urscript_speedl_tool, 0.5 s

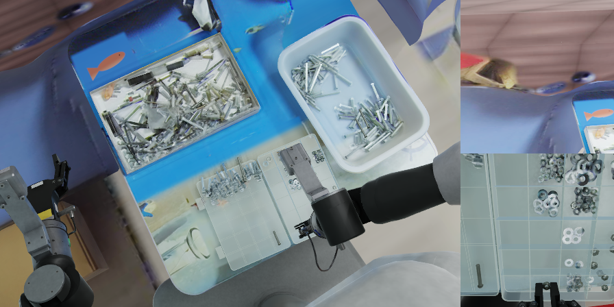R 164 1199 82, 0 100 0, 92 0 38, 7. L -332 1034 160, -34 56 75, 91 0 41, 70. Camera 1228, 0 98 18, 100 0 0

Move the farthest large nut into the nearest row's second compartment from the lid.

speedl(in_tool([0.002, 0.001, 0.005, 0.00, 0.01, -0.02]), a=5) # right
rq_move(252) # right
speedl(in_tool([0.000, 0.000, 0.000, 0.00, 0.00, 0.00]), a=5) # left
rq_move(0) # left
